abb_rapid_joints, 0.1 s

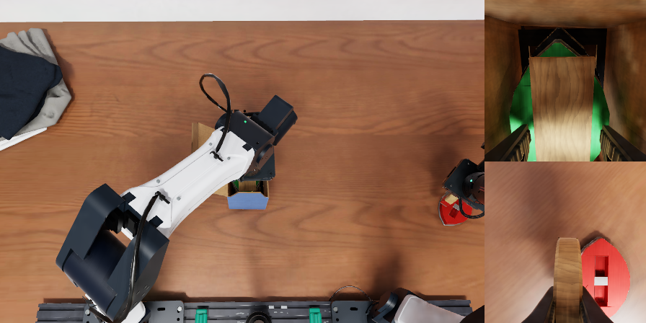R joints -33 82 48 -32 2 4, 262 -432 94, 32 -27 -91, -62 -78 1, 16. L joints -41 109 80 -54 -5 -41, 302 19 83, 16 -1 -99, 3 -100 1, 46. Camera 61 32 795, 34 0 -94, 0 -100 0
T_ROB_R: MoveAbsJ [-33.1,81.7,48.3,-32.0,2.5,4.4], vmax, fine, tool0;
T_ROB_R: g_MoveTo 15.9;
T_ROB_L: MoveAbsJ [-41.3,108.7,80.1,-53.9,-5.5,-41.0], vmax, fine, tool0;
T_ROB_L: g_MoveTo 46.3;

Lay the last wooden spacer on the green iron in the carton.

T_ROB_R: g_MoveTo 0.0;
T_ROB_L: MoveAbsJ [-41.2,108.4,80.2,-53.8,-5.5,-40.9], vmax, fine, tool0;
T_ROB_L: g_MoveTo 47.3;
